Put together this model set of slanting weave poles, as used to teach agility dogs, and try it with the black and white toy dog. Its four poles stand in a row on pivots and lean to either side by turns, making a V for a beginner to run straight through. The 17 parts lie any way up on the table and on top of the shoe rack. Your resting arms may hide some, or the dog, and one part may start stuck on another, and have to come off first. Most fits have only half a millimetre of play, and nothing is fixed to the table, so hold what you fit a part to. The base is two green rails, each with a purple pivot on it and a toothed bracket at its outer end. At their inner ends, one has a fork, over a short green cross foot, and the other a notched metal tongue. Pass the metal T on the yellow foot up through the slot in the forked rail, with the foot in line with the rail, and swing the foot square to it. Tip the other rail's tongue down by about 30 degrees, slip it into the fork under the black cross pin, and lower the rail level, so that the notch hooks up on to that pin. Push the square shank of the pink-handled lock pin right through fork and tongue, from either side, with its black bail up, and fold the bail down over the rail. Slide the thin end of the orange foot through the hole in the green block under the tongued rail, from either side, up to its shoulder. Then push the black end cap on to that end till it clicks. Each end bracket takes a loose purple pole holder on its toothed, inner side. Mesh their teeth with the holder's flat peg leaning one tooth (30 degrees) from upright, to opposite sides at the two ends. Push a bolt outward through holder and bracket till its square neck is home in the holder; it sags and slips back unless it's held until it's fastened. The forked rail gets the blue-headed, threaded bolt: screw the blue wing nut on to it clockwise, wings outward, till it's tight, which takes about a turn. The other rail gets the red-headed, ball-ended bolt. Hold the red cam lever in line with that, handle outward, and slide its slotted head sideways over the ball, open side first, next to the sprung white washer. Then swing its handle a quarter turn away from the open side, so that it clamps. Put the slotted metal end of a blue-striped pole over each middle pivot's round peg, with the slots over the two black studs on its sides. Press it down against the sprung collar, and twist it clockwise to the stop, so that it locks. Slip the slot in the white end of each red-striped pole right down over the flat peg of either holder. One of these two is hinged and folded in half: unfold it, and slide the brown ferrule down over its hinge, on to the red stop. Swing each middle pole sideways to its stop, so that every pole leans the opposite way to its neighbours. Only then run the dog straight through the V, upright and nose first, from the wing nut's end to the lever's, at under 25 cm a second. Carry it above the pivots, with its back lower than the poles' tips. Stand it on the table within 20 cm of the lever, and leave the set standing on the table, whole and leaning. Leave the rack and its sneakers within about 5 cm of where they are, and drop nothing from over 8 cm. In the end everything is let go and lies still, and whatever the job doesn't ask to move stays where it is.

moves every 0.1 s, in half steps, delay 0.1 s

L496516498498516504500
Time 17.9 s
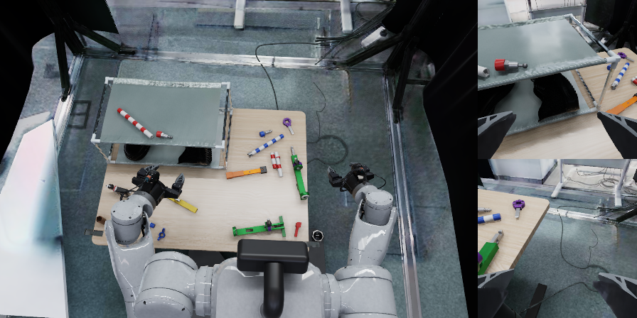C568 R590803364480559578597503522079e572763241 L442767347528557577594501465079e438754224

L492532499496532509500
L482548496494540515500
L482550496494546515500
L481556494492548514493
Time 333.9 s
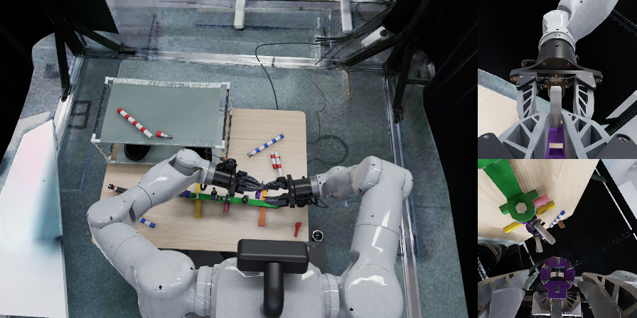C568 R515792335403522492496450414051e583704315 L517786337595525481496450414009e414729295

R486502496
R488502497e508504497
R486502496e508504497
R487500499
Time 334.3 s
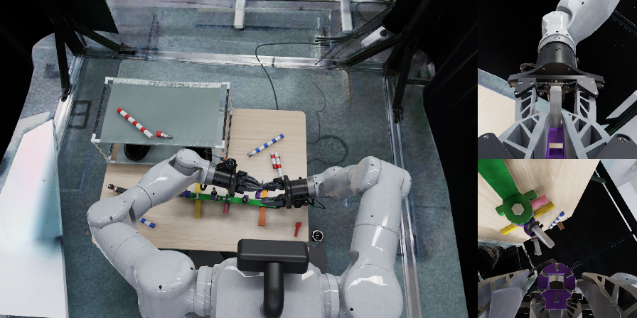C568 R513793334403522492496450414051e583705315 L517786337595525481496450414009e414729295

R495500498
hold
hold
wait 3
R498500499500500500469
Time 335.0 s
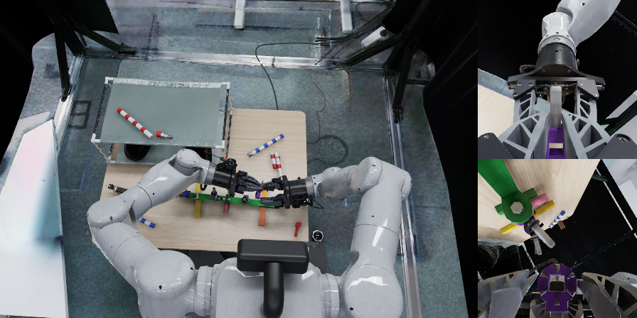C568 R512793334403522492495449414051e583705315 L517786337595525481496450414009e414729295

R498500499500500500469
R498500499500500500480
R500500500500500500487
R500500500500500500487
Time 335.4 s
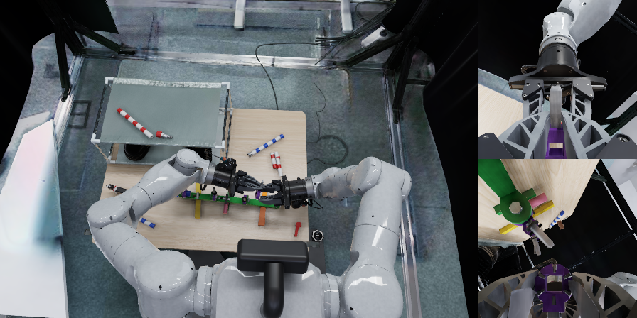C568 R512793334403522492496449414034e583705315 L517786338595525481496450414009e414729295

R500500500500500500487
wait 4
L501498498501502498515
L501498498501502498515
L502500501500500500512
L498502504
hold
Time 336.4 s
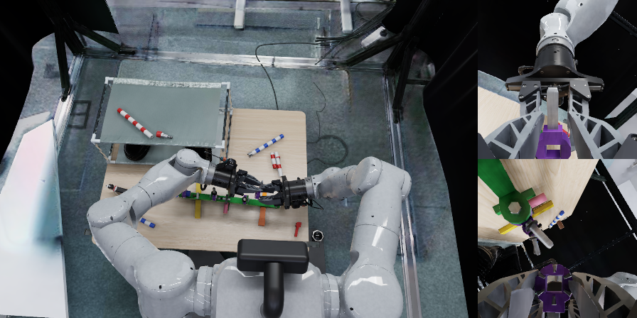C568 R512792334403522492496449414034e583705315 L517785337595524480495450414023e413729295

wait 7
L479494504
L459490508
L456490511
L466492509
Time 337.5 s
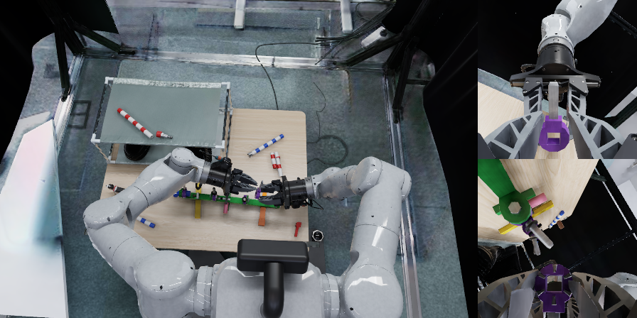C568 R512792334403522492496449414034e583705315 L511784338595525481495449414023e412727294

L473492508
L477494507
L482496507
L485496504
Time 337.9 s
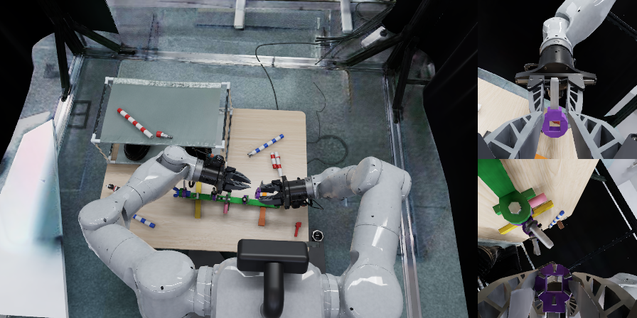C568 R512792334403522492496449414034e583705315 L506783339595525481495449414023e410726293

L487496505
L488496503
L488498503
L488498503
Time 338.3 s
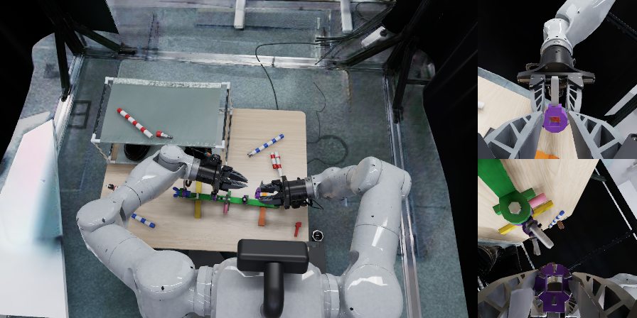C568 R512792334403522492496449414034e583705315 L504782340595525481495449414023e409725293

L492498503
L495498502
hold
hold
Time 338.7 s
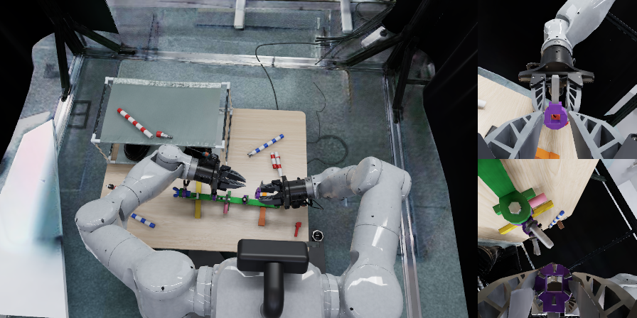C568 R512792334403522492496449414034e583705315 L503782340595525481496449414023e408723293

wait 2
L477474514508504512500
L453450528513510525500
L443432536518512530500
L445432535520514528500
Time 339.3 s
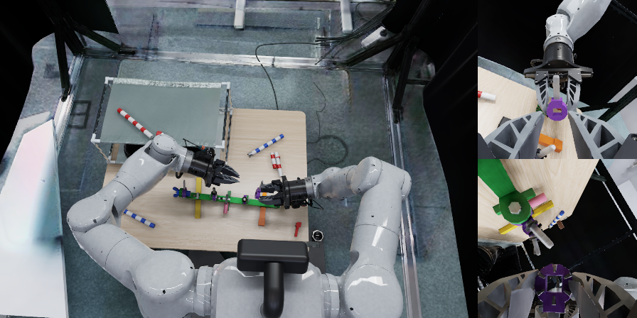C568 R512792334403522492496449414034e583705315 L495775344589539478498455411023e405717293

L443438536520512528506
L442444538518512530506
L440458537517512527507
L441470540517510525500
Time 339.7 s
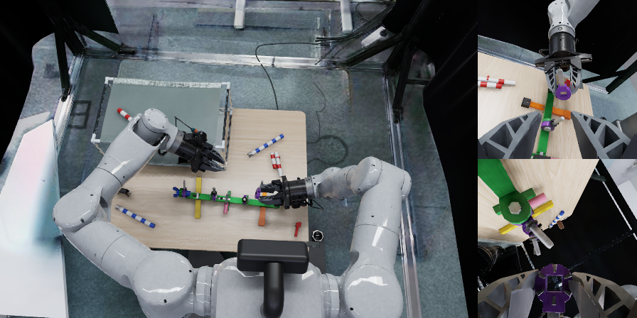C568 R512792334403522492496449414034e583705315 L482764351577559476497467406030e403708295

L455486528511506520500
L455492528509506519505
L444502532512508523500
L451500531512506518500
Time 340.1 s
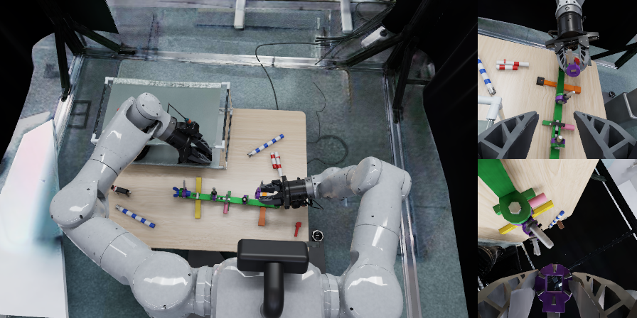C568 R512792334403522492496449414034e583705315 L471762357566572478496474403036e404703297

L450500530511508520500
L442504533512510523500
L449502532509506519500
L448502530509506519507
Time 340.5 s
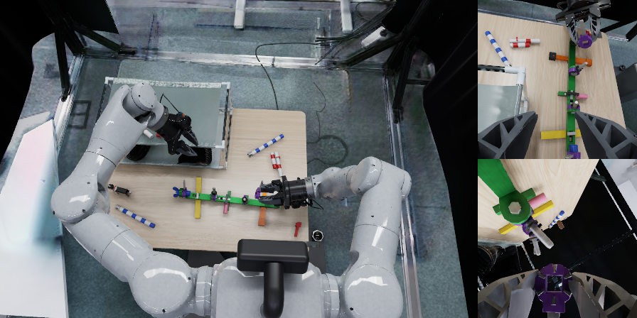C568 R512792334403522492496449414034e583705315 L461762364554582481494481402036e406699300

L442504533512510523507e509468515
L450502530511508520500e510468513
L445502531511506520500
L437504534512508523500
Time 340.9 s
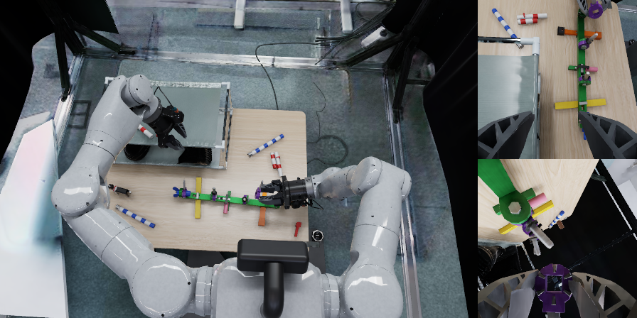C568 R512792334403522492496449414034e583705315 L450762370540590485490488401042e408695303

L448502530511506520500
L450500530511508520500
L445502531510508522500e512474512
L450502529509506519500e510472511
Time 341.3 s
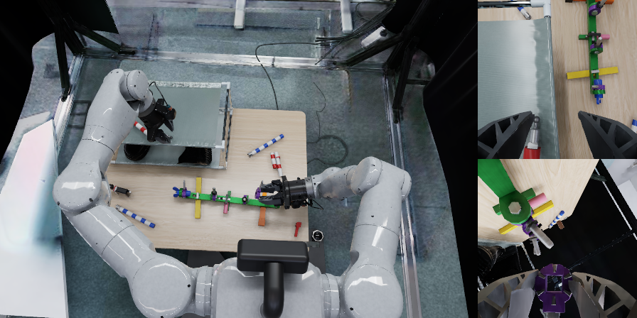C568 R512792334403522492496449414034e583705315 L439762376526596491486495401042e409692304

L467502516505504513500
L472502514504504511500
L474502515506504511500
L474502515507504509500
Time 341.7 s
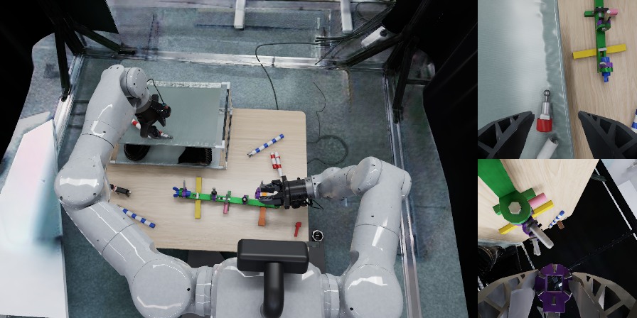C568 R512792334403522492496449414034e583705315 L433762380518598495483498401042e411689306

L480502511503504508500
L482502507501502507500e507480505
L486502507502502505500e507476505
L482502505501502507500
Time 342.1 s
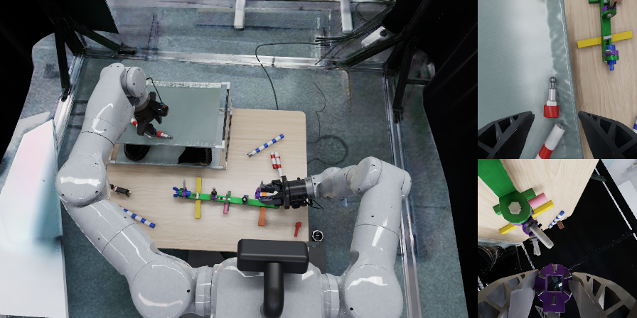C568 R512792334403522492496449414034e583705315 L430762382514599497481500402042e411687306

L485502504502500505500
L489502506502502505500
L487502505
L491502505502500505500
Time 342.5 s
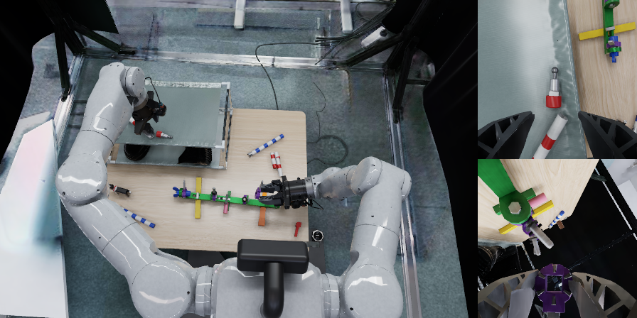C568 R512792334403522492496449414034e583705315 L427762383512599498480501402042e412685306

L495502502e504486502
L499502497e504486502
L496502498
hold
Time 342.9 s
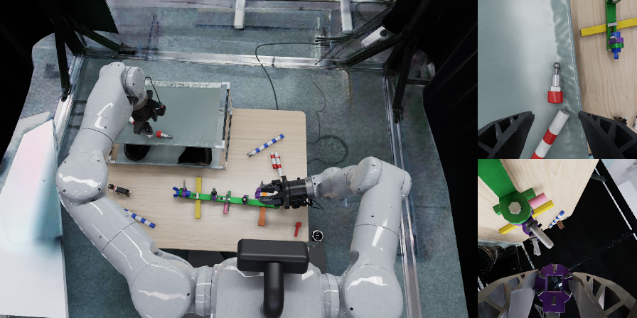C568 R512792334403522492496449414034e583705315 L426762383510600499481501402042e412684307

hold
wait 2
L502524501492508494500
L505540502484516491500
L501542503484512493500
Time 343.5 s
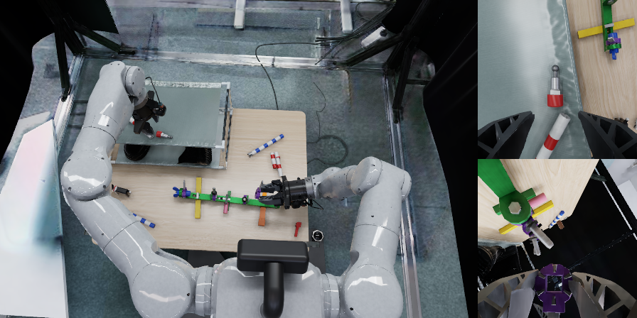C568 R512792334403522492496449414034e583705315 L427766383513599493474496403042e416686310

L501532503491506496500
L500528500495502498500
L503524499
L503518499497500497500
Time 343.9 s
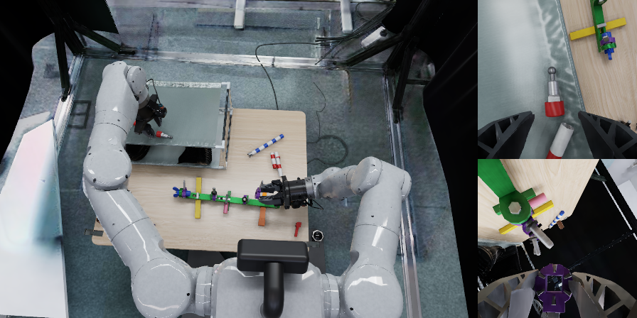C568 R512792334403522492496449414034e583705315 L428772384515598487471492405042e422691315

L503514499e512496507
L503512499e508492506
L493512497
L497512497
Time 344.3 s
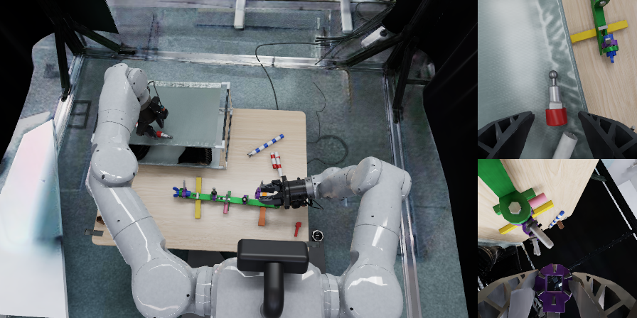C568 R512792334403522492496449414034e583705315 L428774384517598487471492405042e424691316

L500512496
L500510496
L499506497
L499504497
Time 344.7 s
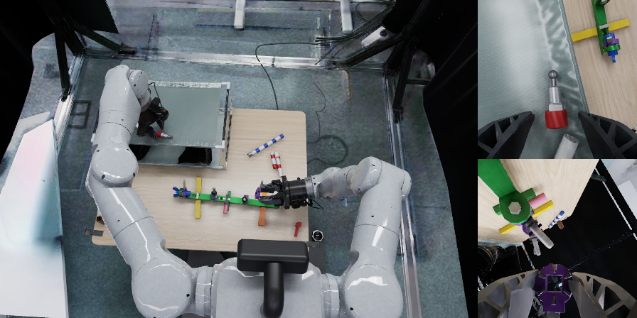C568 R512792334403522492496449414034e583705315 L429776383517598487471492405042e424692316

hold
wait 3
L498500499499500502466
L498500499499500502466
L500500500500502500479
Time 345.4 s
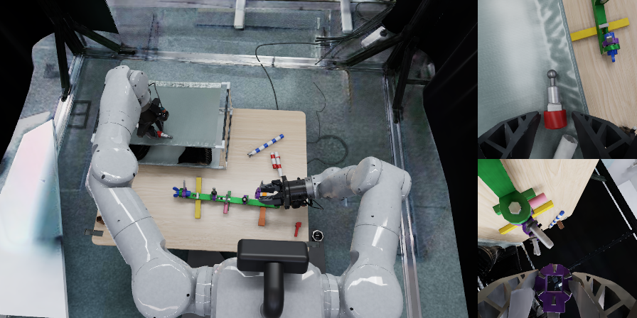C568 R512792334403522492496449414034e583705315 L429776383516598487471492405021e424692316

L500500500500502500489
L500500500500500500489
L500500500500500500489
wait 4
L500500500500500500514
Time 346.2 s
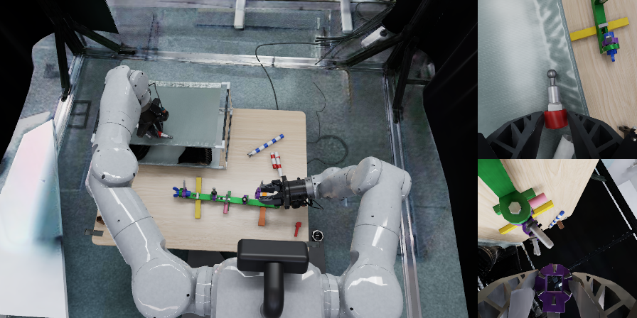C568 R512792334403522492496449414034e583705315 L429776383516598487470492405021e424692316

L500500500500500500509
L500500500500500500506
hold
hold
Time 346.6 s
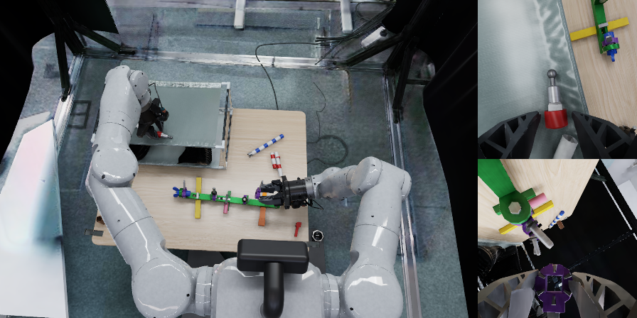C568 R512792334403522492496449414034e583705315 L429776383516598487470492405030e422691314

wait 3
L497504501510492502500
L496508500519486506500
L496504494515490505500
L506500496506498501500
L503498499
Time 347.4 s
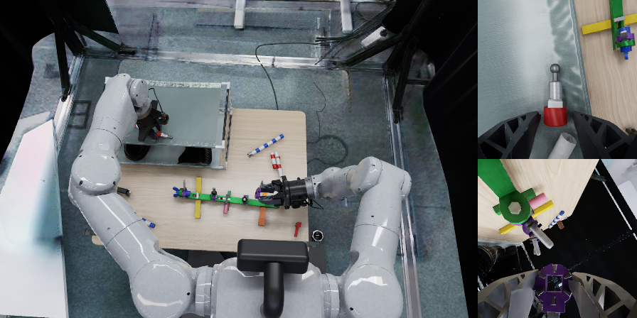C568 R512792334403522492496449414034e583705315 L428777383514599497478501403030e416688310

hold
hold
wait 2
L500500500500500500479
L500500500500500500479
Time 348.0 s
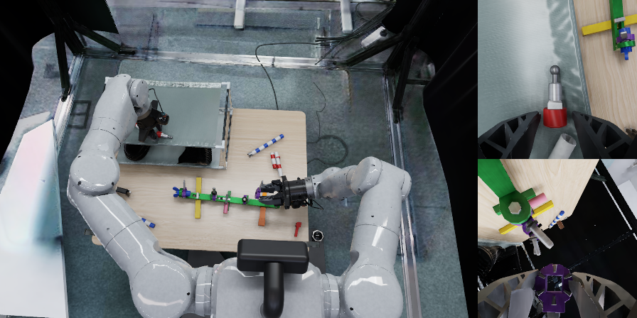C568 R512792334403522492496449414034e583705315 L428777383514599497477501403021e415688310

L500500500500500500489
L500500500500500500489
L500500500500500500489
hold
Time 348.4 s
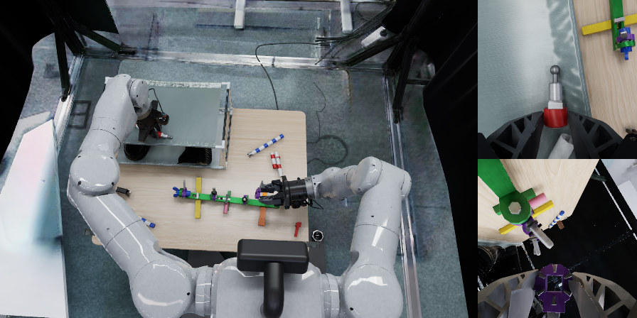C568 R512792334403522492496449414034e584704315 L428777383514599497478501403021e415687310

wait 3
R524480500 L502482501
R546460498 L502466501
R564446499 L503452499
R564442499 L506446496
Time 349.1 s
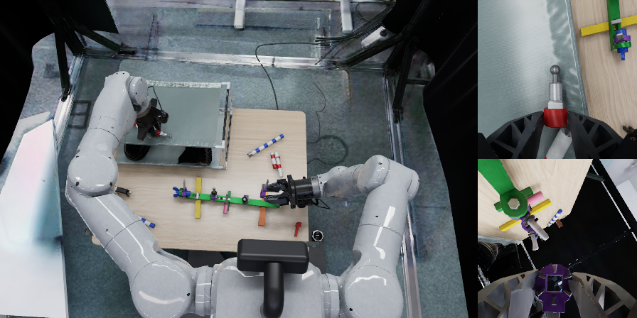C568 R519786333403522491496449414034e589699313 L428772383513599497478500403021e414685308

R564442499e560450474 L530458476
R564444499e562454468 L552474455
R561440505 L578502442501506494490
R563440501 L590518439501508492490
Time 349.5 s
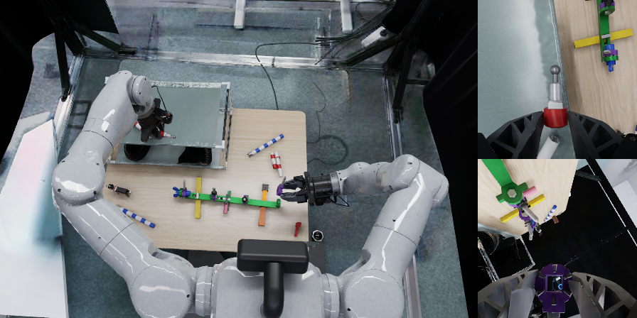C568 R532776333403522491496449414034e599690308 L437767376515599498478502403021e410682304

R564442499 L595530437500510491490
R561446500e550462456 L596532439500510491490
R550454500e548472455 L595534441500508491490
R542456503 L596534439500508491490
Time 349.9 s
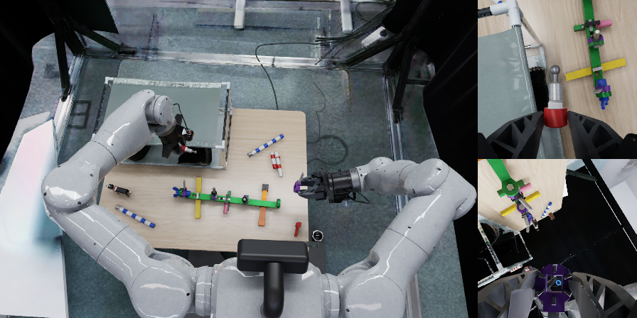C568 R544766332403523491496449414034e606683302 L455773364520598498473504404021e407683301

R521474503 L596532439500510491490
R506490501 L596534439500510491490e500532504
L596534439500508491490e502536510
Re515506487 L599534438500508489490
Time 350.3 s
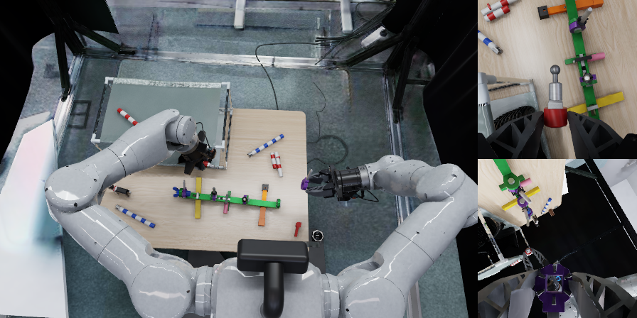C568 R547763332403522492496449414034e610681299 L474780353526597498468506405021e407687302

Re518508484 L599532438500508491490
L597534438500510491490
L596534439500510491490
L594534439500508491490e526546525
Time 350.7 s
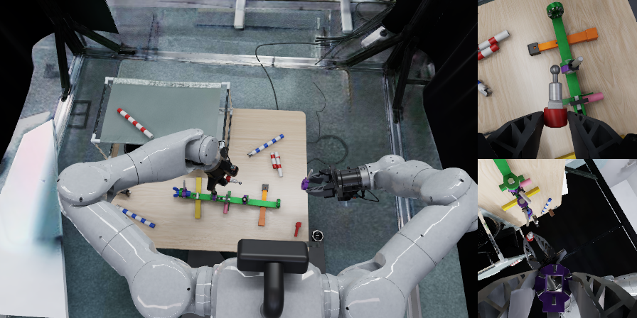C568 R547762332403522492496450414034e612682297 L493787342531595497464509407021e411693306

L591532442500508491490e529552524
Re511508490 L586530444500508491490
Re512508488 L579528449499508493490
L576526450499506493490
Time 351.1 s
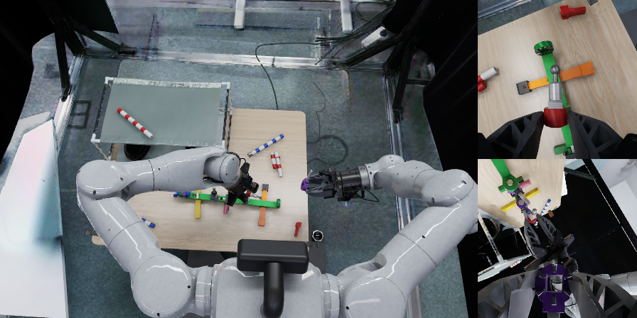C568 R547762332403522492496449414034e612682296 L510794332536593496460512409021e417700311

L573524453499506493490
L571524452499506493490
L567522457501504494490e536550512
L563522460500504496490e536552507
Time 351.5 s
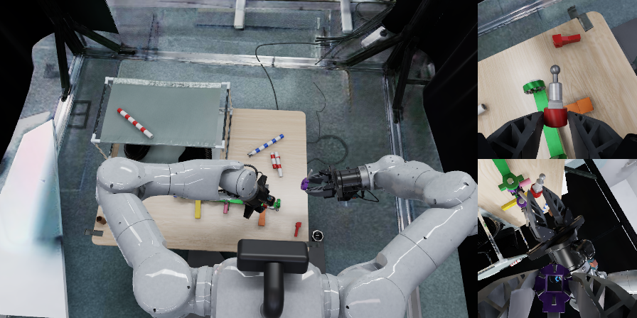C568 R547762332403522492496449414034e613683295 L523798323540592495457514411021e425708314

Re511508490 L556518466498504495490
Re512508488 L549516473500504496490
L524510489
L509502495
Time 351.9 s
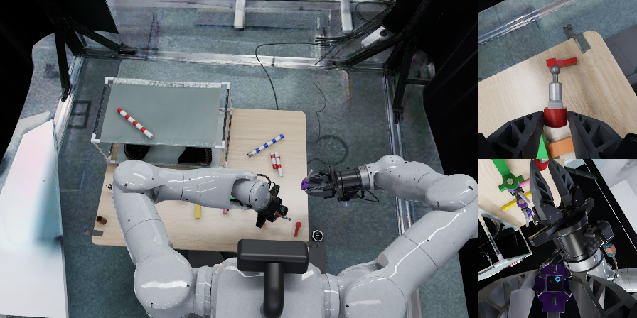C568 R547762332403522492496449414034e615683294 L532802317542591494455515412021e430714316

hold
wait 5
R499526487511506490490
R499550471522512479490
R500552461525514478490
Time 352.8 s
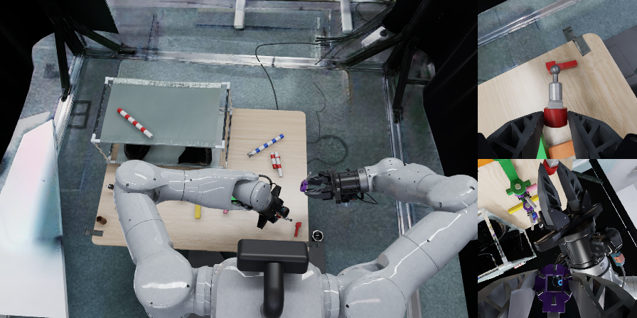C568 R547769330405530498488457410034e615682293 L532801318542591494455515412021e431714316

R499548462525514478490
R499550462525512478490
R497552462525512478490
R497552462523514477490e517504477
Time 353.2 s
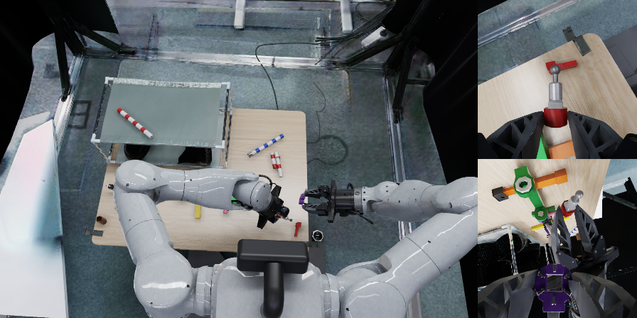C568 R547780323412545515473479406034e617678290 L532801318542591494455515412021e431714316

R497552457523514477490e527516468
R497526477514510489490
R495526476510506491490
R500536480515508487490
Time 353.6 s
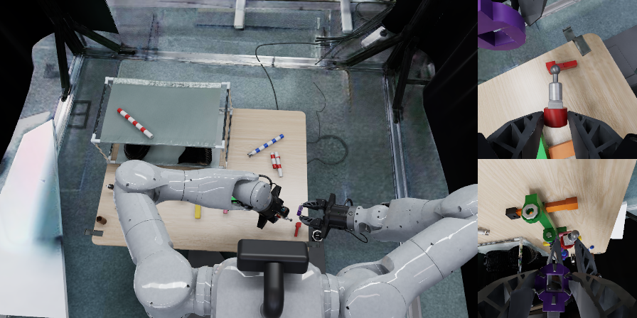C568 R547788318420553528465497406034e620680287 L532801318542591494455515412021e431714316

R498536471512510488490e517528481
R497518481507506494490e514518484
R497514488506504496490
R500516491508504492490
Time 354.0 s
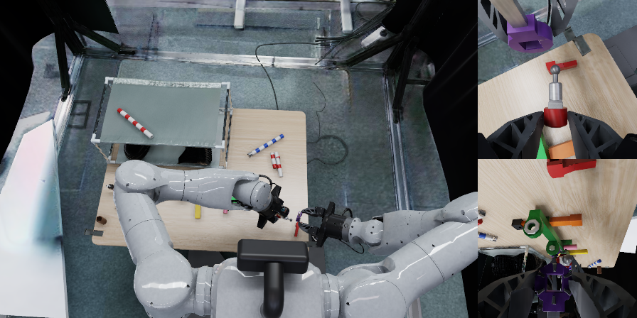C568 R546793315425555536461506408034e622684285 L532801318542591494455515412021e431714316

R497518486505504493490
R499514488505504493490
R498514490504504495490
R498512490506504496490
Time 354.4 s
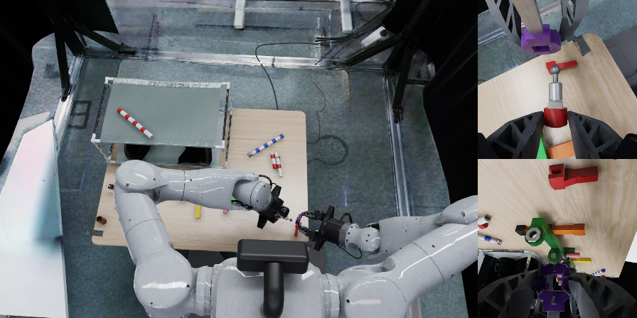C568 R546796313429557540459512410034e622687284 L532801318542591494455515412021e431714316

R500512489506502496490
R499512488503502497490
R498508495
R499502497
